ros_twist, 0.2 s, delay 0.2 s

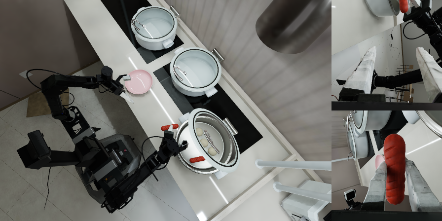R 499 -222 174, 71 52 -48, -32 -37 -87, 27. L 410 34 193, 25 -94 -23, -15 -27 95, 55. Camera 371 -336 1009, 19 24 -95, 79 -61 0

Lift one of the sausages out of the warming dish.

right_twist: {linear: {x: -0.039, y: 0.139, z: -0.009}, angular: {x: 0.35, y: 0.01, z: -0.09}}
right_gripper: {position: 0.015}
left_twist: {linear: {x: 0.010, y: -0.002, z: -0.004}, angular: {x: -0.06, y: 0.32, z: -0.20}}
left_gripper: {position: 0.054}
